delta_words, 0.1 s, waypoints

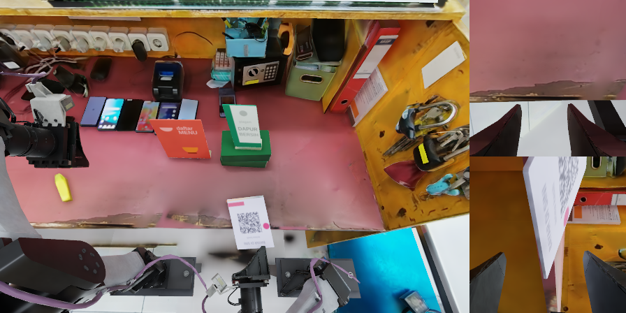R 81 693 26, -4 10 99, 4 -99 10, 59. L -384 463 220, 0 91 42, 100 0 -1, 34. Camera 694, 1 89 45, 100 -1 0

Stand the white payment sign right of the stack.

R right 2 down 2 away 3 tipaway 1 tipright 3 open 1 L right 0 tipaway 0 open 1
